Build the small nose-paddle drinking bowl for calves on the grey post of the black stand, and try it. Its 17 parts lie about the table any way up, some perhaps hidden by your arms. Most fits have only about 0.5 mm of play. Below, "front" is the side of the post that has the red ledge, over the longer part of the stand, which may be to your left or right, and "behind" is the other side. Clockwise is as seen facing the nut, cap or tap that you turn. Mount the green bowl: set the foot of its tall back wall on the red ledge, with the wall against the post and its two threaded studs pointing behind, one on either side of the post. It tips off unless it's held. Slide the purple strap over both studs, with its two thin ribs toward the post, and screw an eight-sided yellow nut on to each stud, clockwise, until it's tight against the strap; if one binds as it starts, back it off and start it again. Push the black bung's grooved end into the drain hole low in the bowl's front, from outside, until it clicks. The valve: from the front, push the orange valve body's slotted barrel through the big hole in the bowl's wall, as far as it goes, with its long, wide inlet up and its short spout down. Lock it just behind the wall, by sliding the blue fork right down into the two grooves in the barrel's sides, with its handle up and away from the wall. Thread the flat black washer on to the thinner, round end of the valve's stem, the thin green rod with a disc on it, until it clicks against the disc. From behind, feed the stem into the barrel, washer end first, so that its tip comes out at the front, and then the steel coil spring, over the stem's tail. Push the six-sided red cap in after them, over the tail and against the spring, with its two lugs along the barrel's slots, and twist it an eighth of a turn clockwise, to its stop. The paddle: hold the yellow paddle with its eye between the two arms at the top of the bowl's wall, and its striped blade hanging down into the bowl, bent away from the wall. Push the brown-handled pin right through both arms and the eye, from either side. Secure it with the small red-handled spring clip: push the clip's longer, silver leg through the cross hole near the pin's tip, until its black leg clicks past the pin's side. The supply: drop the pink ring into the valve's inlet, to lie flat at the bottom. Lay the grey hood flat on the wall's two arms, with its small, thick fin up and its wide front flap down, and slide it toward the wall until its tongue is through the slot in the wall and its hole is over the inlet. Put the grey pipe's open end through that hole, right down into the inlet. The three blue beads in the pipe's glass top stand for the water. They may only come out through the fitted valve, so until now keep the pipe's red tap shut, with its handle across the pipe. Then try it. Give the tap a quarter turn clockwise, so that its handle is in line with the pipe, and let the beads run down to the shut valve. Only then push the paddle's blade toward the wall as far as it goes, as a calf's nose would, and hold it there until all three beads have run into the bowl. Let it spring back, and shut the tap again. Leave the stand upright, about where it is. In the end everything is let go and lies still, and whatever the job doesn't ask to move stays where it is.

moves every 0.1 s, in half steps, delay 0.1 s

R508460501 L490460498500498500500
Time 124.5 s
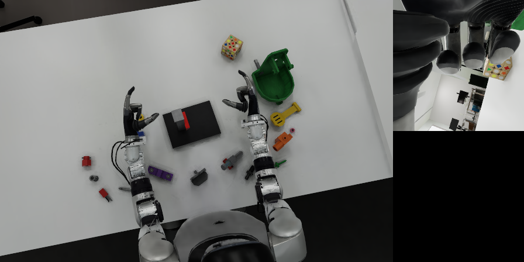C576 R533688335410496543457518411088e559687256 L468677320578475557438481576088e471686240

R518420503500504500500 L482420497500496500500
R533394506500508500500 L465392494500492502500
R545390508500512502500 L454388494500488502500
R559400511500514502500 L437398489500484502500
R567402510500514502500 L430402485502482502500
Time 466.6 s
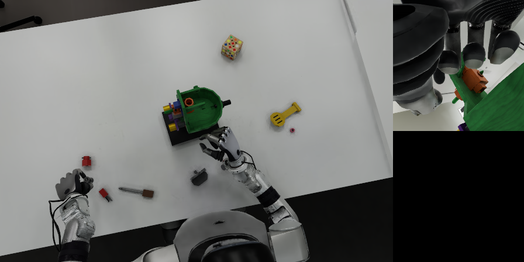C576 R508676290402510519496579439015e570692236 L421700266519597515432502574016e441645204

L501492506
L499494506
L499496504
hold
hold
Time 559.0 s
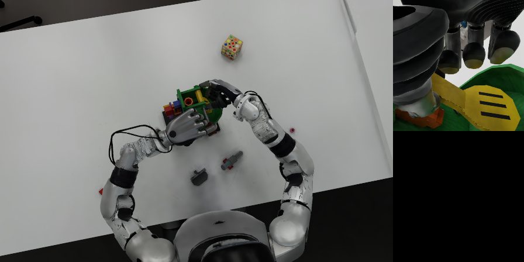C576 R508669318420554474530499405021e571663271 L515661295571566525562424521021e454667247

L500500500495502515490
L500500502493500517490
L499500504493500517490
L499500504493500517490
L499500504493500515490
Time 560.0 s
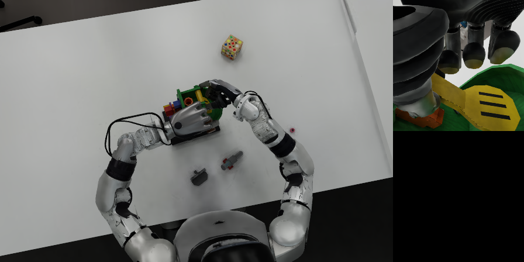C576 R508669318420554474530499405021e571663271 L515661297552584519579445527021e455658252

L499500508493500515490
L496500509494500513490
L496500509496502509490
L496500509
L496500511
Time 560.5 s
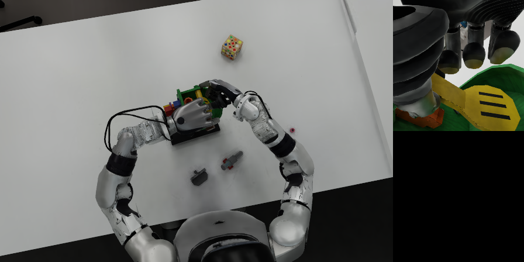C576 R508669318420554474530499405021e571663271 L514661299543589516584454528021e456654254

L496500511
L498500514
L497498516
L498498514
L498496512
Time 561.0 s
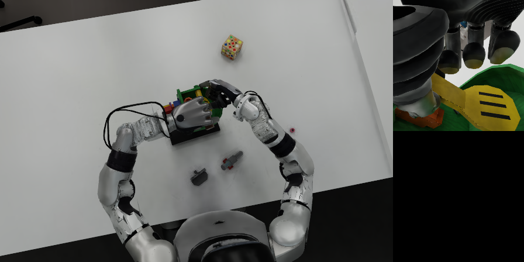C576 R508669318420554474530499405021e571663271 L514661300543589513585455526021e458653255

L498496510
L497498506
L497498504
hold
hold
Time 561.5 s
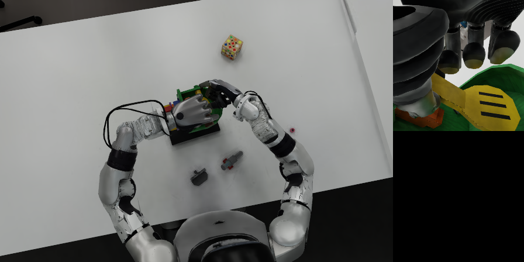C576 R508669318420554474530499405021e571663271 L514661301543589515585455528021e458653256

L497500506
L496500509
L496498513
L496500511
L496500511
L494500513
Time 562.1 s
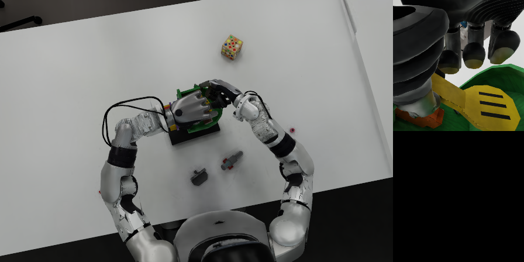C576 R508669318420554474530499405021e571663271 L513661304543589515585455528021e460652257

L494500513
L494500513
L495500507
L497500504
L497500504
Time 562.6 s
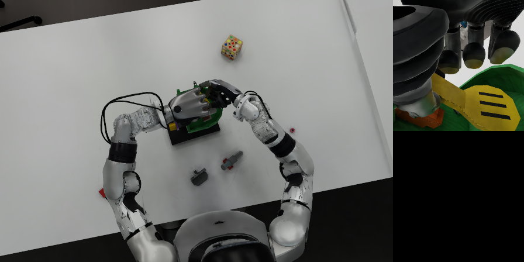C576 R508669318420554474530499405021e571663271 L512661305543589514585455527021e462650259

L497500504
L497500504
L497500504
L497500504
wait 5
R500500500500500500514 L498500502500498500514
R500500500498500500512 L498500502500498500512
R500500500500500500505
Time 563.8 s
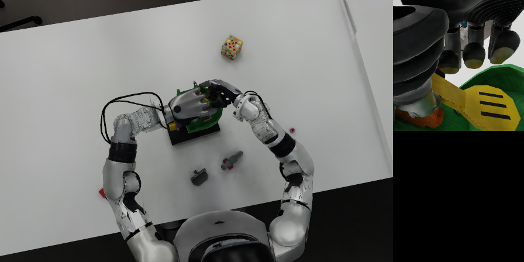C576 R508669318420554474530499405023e571663271 L511660307543589516584454529023e462650259

L508506487500508500500
L510506488500508500500
L508504489500506500500
L505502495
L503502496
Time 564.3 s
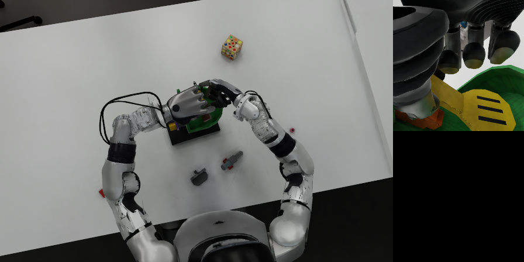C576 R508669318420554474530499405025e571663271 L511661306543589516584454528025e461650258

hold
hold
hold
hold
L499490494
L497482485
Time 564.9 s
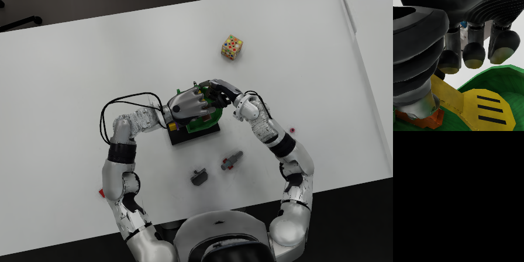C576 R508669318420554474530499405025e571663271 L511661306543589516584454528025e461651258

L494474479
L494470479
L471482470503496505500
L448496464506492509500
L456500472506494509500
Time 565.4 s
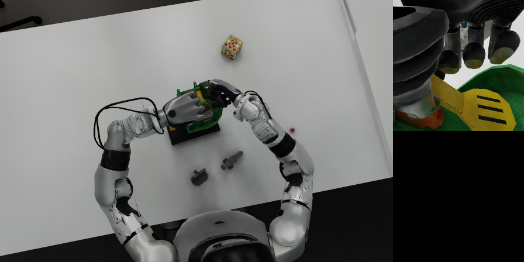C576 R508669318420554474530499405025e571663271 L507658301541590517585456530025e456651254

L463504471508496510500
L451514469510492512500
L433524464511488516500
L458512476510494512500
L460512474510494512500
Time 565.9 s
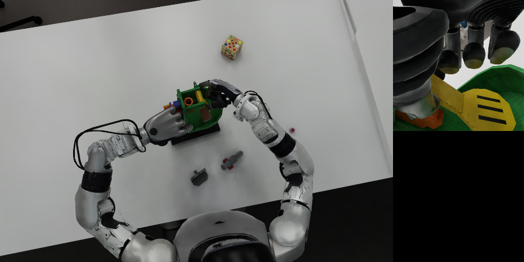C576 R508669318420554474530499405025e571663271 L495661294531592524587463533025e446652243

L451520469510492512500
L436530460511488516500
L460514474512494512500
L460514472512494514500
L451520467514492515500
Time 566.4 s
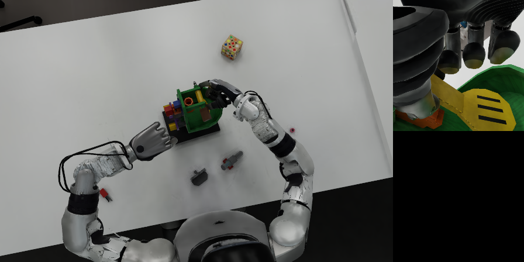C576 R508669318420554474530499405025e571663271 L485666287521593531588468536025e441651231

L436532458513488519500
L460516474512492512500
L462512477514492515500
L452518471516490515500
L438530460515488521500e508460424
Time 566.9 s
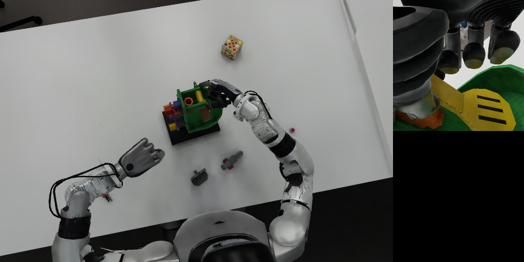C576 R508669318420554474530499405025e571663271 L475674279510593536587474541025e439649217

L459510478516494515500e507472452
L462504483519496518500
L455512478519492518500
L440532461514488523500
L454516473513492521500
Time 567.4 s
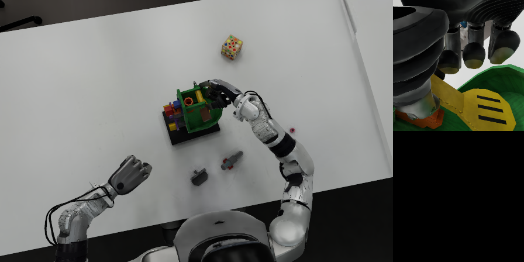C576 R508669318420554474530499405025e571663271 L465680271498590544586479547025e441649204

L454522471511492520500
L450534462509490520500
L441546453508488522500
L455532467505492519500
L455534467504492521500
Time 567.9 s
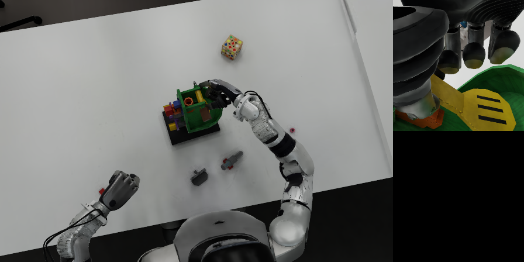C576 R508669318420554474530499405025e571663271 L455687263484584551584484552025e446658193

L450540461506490521500
L442550451508486524500
L457534466505492519500
L455536466505492519500
L450544461505488519500
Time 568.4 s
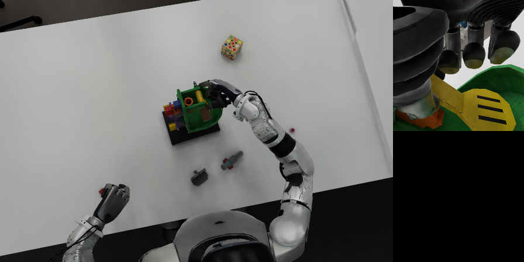C576 R508669318420554474530499405026e571663271 L446693257470577556582490557025e453663186

L443552453506486521500e523496472
L458542464503490517500e512482480
L465536469501492514500
L470532474504492513500
L470532472502492513500
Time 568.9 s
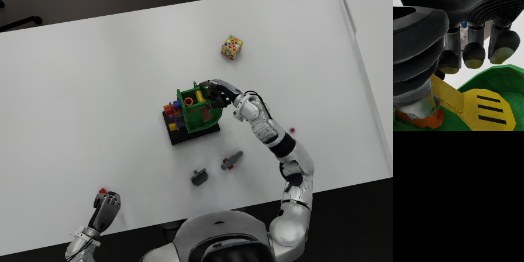C576 R508669318420554474530499405026e571663271 L436701251457569558577495563025e456663182

L476530473500494510500
L482524478499496508500
L485522479497496508500
L487520479497498506500
L487520479495498505500
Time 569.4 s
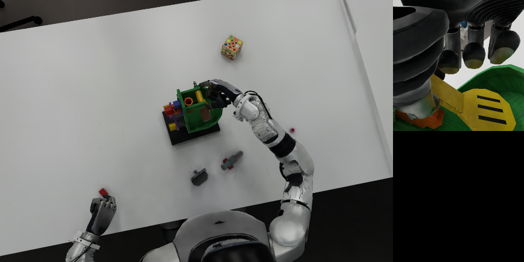C576 R508669318420554474530499405026e571663271 L431704249450564559574497567025e455662182

L487520479495498505500e489482502
L489518482497498506500e489480504
L493514482
L497512483496496501500
L499510486494498501500
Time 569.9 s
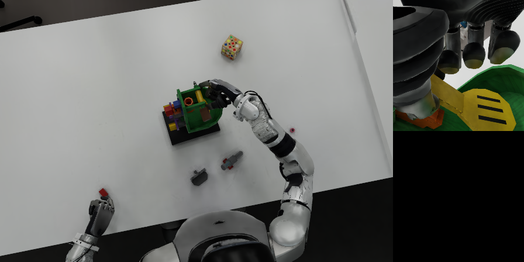C576 R508669318420554474530499405026e571663271 L429706248447561559574499567025e454660183

L501510486494498501500
L500508488494500501500
L500508488494500501500
L502506490
L501504494
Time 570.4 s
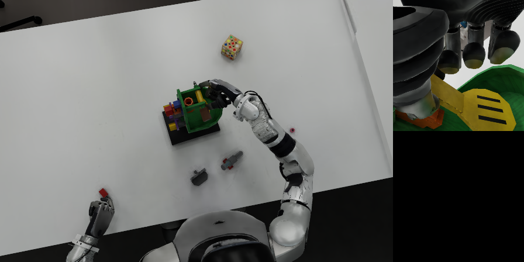C576 R508669318420554474530499405026e571663271 L429707247447562557573500568025e454660183

L501502496
hold
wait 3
L509508516
L518518534
L518524538
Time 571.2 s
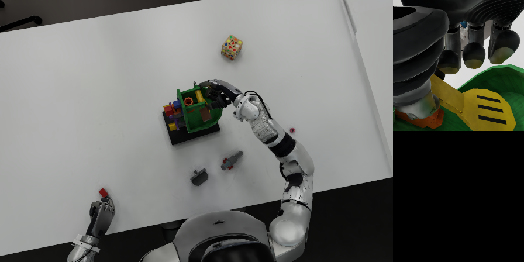C576 R508669318420554474530499405026e571663271 L430708248446562557573501568025e454660183

L511528530e481510527
L501530516e479504527
L492528511
L491520506501496496496
L493514505
